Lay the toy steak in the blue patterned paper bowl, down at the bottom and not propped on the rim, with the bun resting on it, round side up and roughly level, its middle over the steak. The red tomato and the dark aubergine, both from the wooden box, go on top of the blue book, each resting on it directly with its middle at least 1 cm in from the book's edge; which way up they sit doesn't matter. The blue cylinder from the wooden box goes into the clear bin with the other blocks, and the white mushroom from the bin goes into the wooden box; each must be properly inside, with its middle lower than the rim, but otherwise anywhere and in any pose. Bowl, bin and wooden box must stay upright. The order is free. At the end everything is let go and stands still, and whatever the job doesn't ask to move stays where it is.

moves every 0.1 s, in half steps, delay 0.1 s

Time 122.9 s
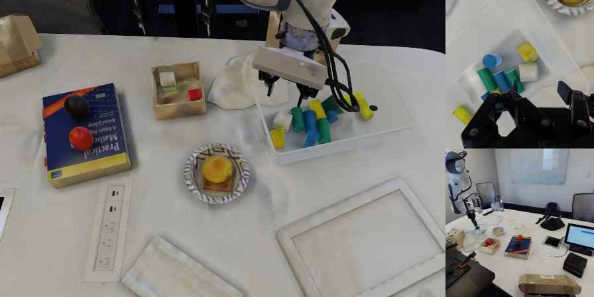C563 R535663366497599489409502542068e477516428

R515528487496504493500
R513512490496504495500
R513502494496504495500
R514500498496504495500
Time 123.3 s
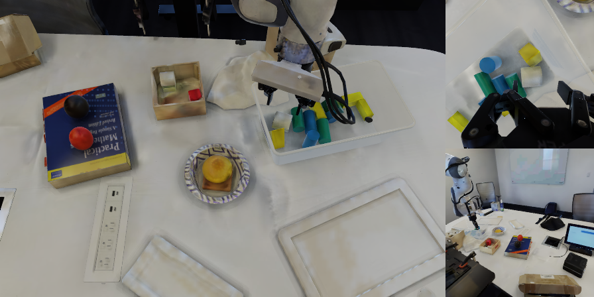C563 R535668365498599489409503542068e478521425

R510500499496504495500
R511500501496504495500
R509500501496504495500
R509500501498504494500
R509500501498504494500
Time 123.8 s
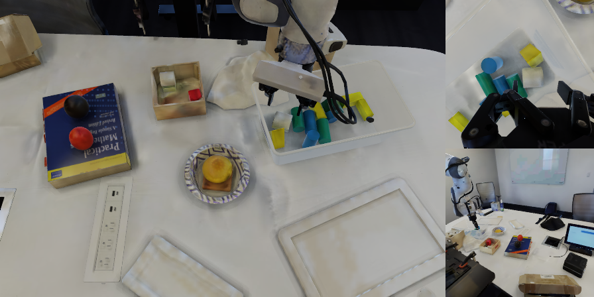C563 R535668364498599488409503541068e478521425

R509500501498504494500
R509500501498504494500
R509500501498504494500
R509500501498504494500
R507500502
R505502503
R501502504
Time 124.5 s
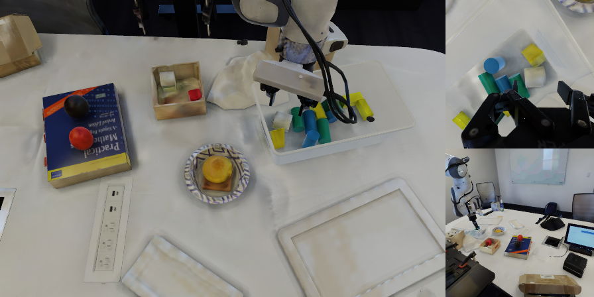C563 R536668364499599487410505542068e478521425

hold
hold
hold
hold
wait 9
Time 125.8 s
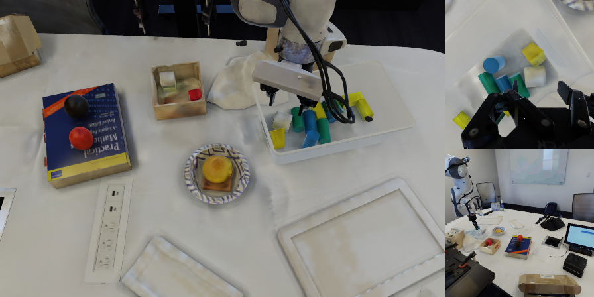C563 R537669364500599487410506543068e478521425

hold
R501508497
R503520495
R502532493
R503544491
R505540488
R508540485
R509538482
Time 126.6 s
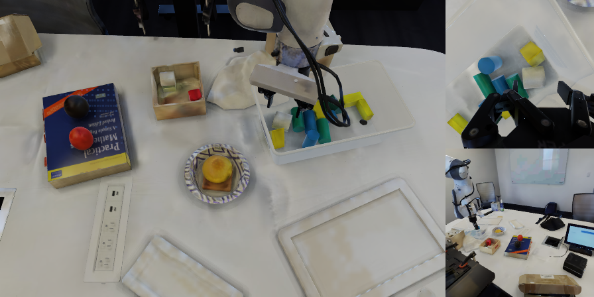C563 R536672365500599488410506543068e478523424

R509536482
R510536484
R510534484
R510530486
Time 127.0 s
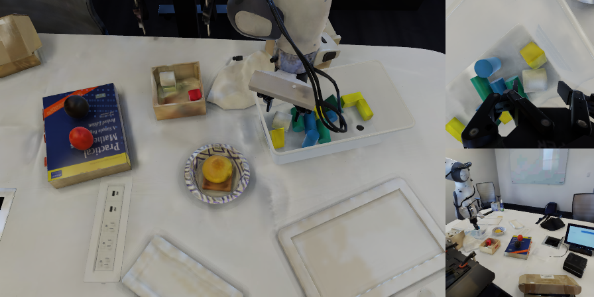C563 R536676364501599488410506543068e479526423

R508530487
R507528487
R507524487
R507520487
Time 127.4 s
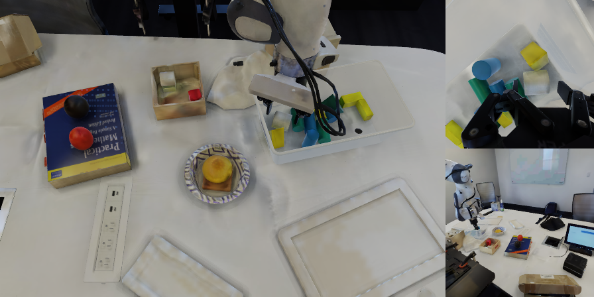C563 R536678364501599488410506543068e479528422

R507516489
R507514489
R507514489
R507514489
R507512489
R507512489
R507512489
R507512489
R507512489
R507512489
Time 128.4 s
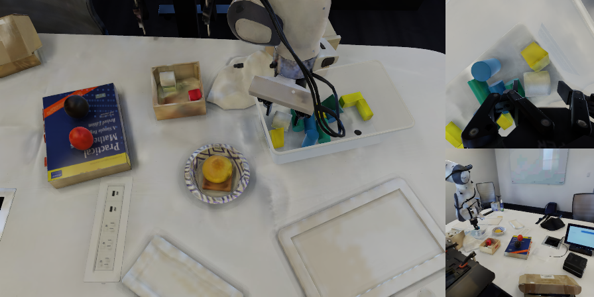C563 R536679364501599488410506543068e480529422

R506510492
R503506495
R499502496
hold
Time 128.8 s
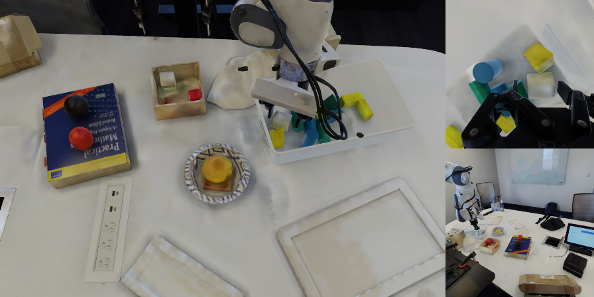C563 R537680363500599487410506543068e481531422

hold
hold
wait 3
R500498500500500500460
R500498500500500500460
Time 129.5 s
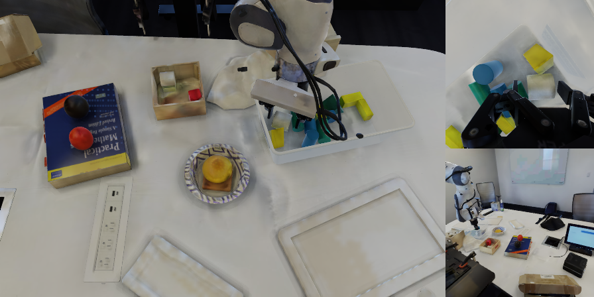C563 R537680363500599487410506543068e481531422

R500498500500500500460
R500498500500500500460
R500498500500500500460
R500498500500500500460
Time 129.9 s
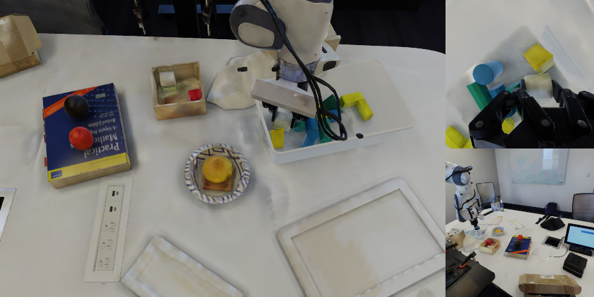C563 R537680363500599487410506543045e481531422

R495490510500500500460
R491482518
R486466523
R481448527
R478424524501504502490
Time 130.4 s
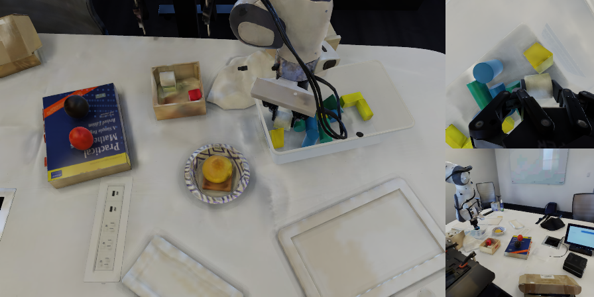C563 R537680363500599487410506543045e481531422

R479406519501508502490
R482392516503526501490
R484384515505540503490
R474380523506556505490
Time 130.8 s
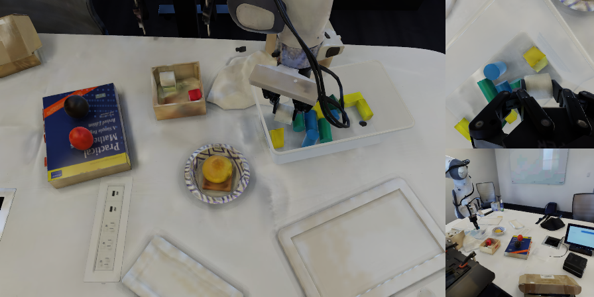C563 R536671362501599485411508546045e480523425

R465378528508564504490
R445386544508570504490
R426394557508572506490
R404412574510572505490
